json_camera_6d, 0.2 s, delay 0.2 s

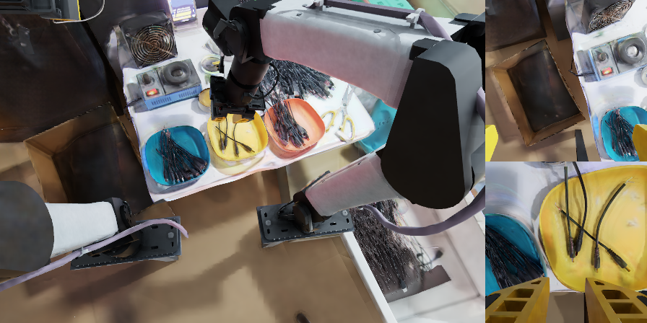R -32 -95 543, -28 38 88, 96 2 30, 25. L -292 -201 335, -16 -9 98, 99 -7 15, 94. Camera 567, 8 -40 -92
{"right": {"position": [-0.032, -0.095, 0.543], "rotation": [-0.097, -0.926, 0.366, 0.955, 0.017, 0.296], "gripper": 0.025}, "left": {"position": [-0.292, -0.201, 0.335], "rotation": [-0.057, -0.993, -0.101, 0.986, -0.072, 0.150], "gripper": 0.094}}

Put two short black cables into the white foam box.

{"right": {"position": [-0.037, -0.077, 0.566], "rotation": [-0.108, -0.914, 0.390, 0.956, 0.011, 0.292], "gripper": 0.024}, "left": {"position": [-0.292, -0.201, 0.335], "rotation": [-0.057, -0.993, -0.101, 0.986, -0.072, 0.150], "gripper": 0.094}}
